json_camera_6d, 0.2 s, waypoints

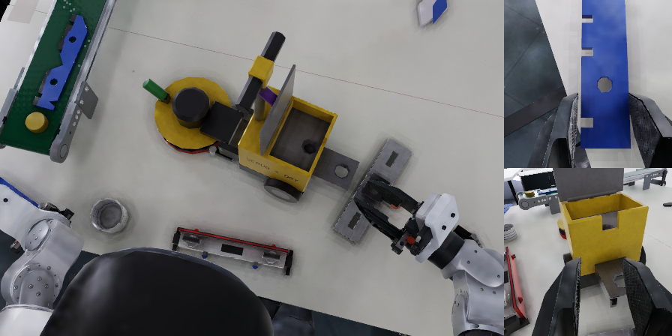R 158 37 643, -76 -58 29, 65 -70 30, 28. L -338 77 731, -53 -12 84, 56 -79 24, 36. Camera 761, 0 -28 -96
{"right": {"position": [0.158, 0.037, 0.643], "rotation": [-0.026, -0.419, -0.908, 0.651, -0.696, 0.303], "gripper": 0.028}, "left": {"position": [-0.338, 0.077, 0.731], "rotation": [-0.640, -0.595, -0.486, 0.559, -0.795, 0.236], "gripper": 0.036}}

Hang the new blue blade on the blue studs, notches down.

{"right": {"position": [0.095, 0.040, 0.613], "rotation": [0.282, -0.319, -0.905, 0.526, -0.737, 0.424], "gripper": 0.024}, "left": {"position": [-0.320, 0.083, 0.688], "rotation": [-0.462, -0.568, -0.681, 0.661, -0.733, 0.163], "gripper": 0.020}}
